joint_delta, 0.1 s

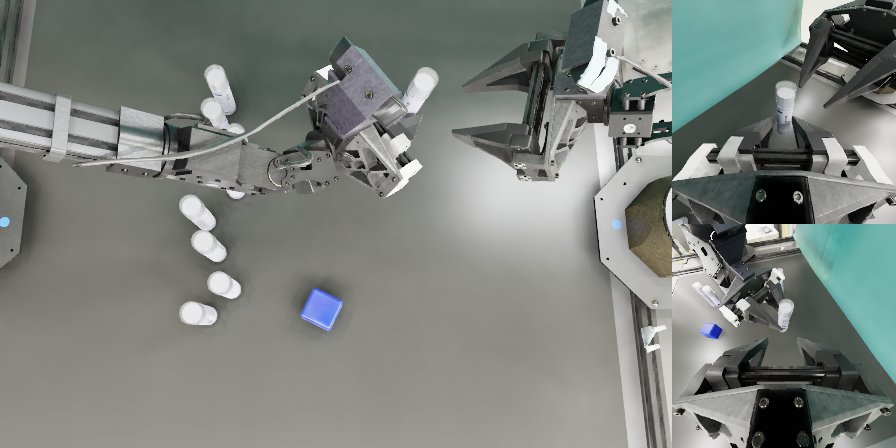R joints -28 -30 67 -67 -14 61, 110 -171 149, 20 82 -53, 97 -25 -3, 49. L joints 1 26 12 101 32 -122, 122 -102 115, 54 -72 -44, -79 -61 1, 22. Camera -137 -3 677, 21 -3 -98, 1 -100 4

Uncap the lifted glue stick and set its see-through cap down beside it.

R487497474384483582501 L468542493516588445489
